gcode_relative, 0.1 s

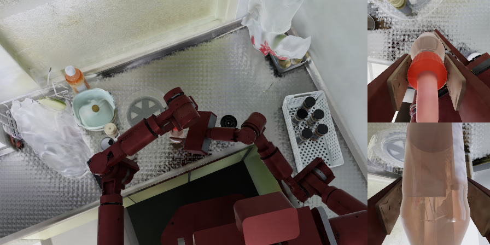R 449 111 137, 39 73 -57, -88 47 0, 51. L 450 111 202, 0 0 -100, 34 -94 0, 31. Camera 66 167 1497, 29 -6 -96, -22 -98 0

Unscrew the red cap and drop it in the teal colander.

T1 G91 G1 X0.0 Y0.0 Z0.0 A0.0 B0.0 C0.0 S10.6
T2 G91 G1 X0.0 Y0.2 Z5.6 A0.0 B0.0 C0.0 S0.0
